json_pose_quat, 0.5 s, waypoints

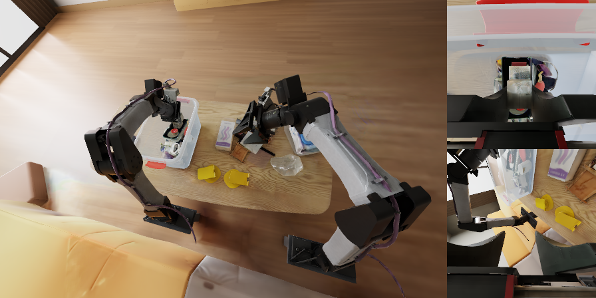R 317 48 257, -4 84 -54, 1 -54 -84, 68. L 439 413 98, 48 0 -88, 2 -100 1, 35. Camera 54 -2 728, 38 19 -90, 23 -97 -11
{"right": {"position": [0.317, 0.048, 0.257], "rotation": [0.477, -0.879, -0.014, 0.017], "gripper": 0.068}, "left": {"position": [0.439, 0.413, 0.098], "rotation": [0.002, 0.968, 0.013, 0.249], "gripper": 0.035}}

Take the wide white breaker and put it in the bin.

{"right": {"gripper": 0.069}, "left": {"position": [0.439, 0.414, 0.090], "rotation": [0.000, 0.970, 0.015, 0.243], "gripper": 0.000}}
